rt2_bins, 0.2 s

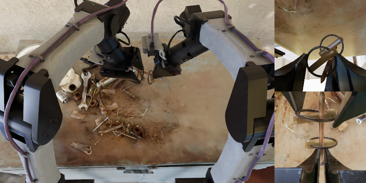R 347 -71 115, -9 75 -66, 99 11 -1, 5. L 338 -12 132, -5 -30 -95, 96 -27 3, 46. Camera 6 -6 692, 44 -1 -90, -1 -100 0

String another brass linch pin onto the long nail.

0 128 128 128 128 128 128 255 129 124 125 128 129 126 166
